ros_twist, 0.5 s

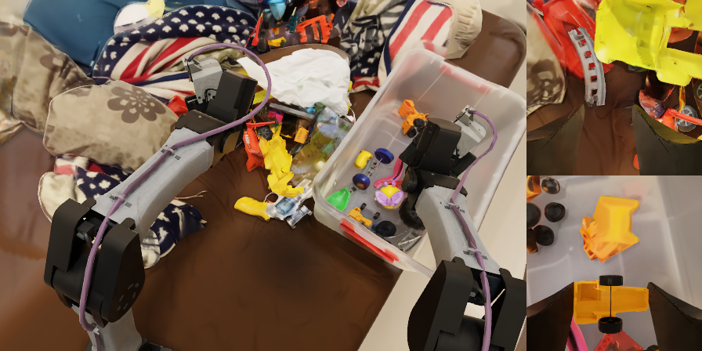R 589 -266 49, 72 -39 -58, -49 -87 -1, 67. L 508 234 120, 61 50 -62, 64 -77 0, 45. Camera 145 2 770, 38 12 -92, 29 -96 -1

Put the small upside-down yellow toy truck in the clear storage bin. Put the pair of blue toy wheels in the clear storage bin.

right_twist: {linear: {x: 0.000, y: -0.001, z: -0.010}, angular: {x: 0.01, y: 0.00, z: 0.01}}
right_gripper: {position: 0.027}
left_twist: {linear: {x: 0.004, y: 0.024, z: -0.034}, angular: {x: 0.00, y: 0.01, z: 0.05}}
left_gripper: {position: 0.046}
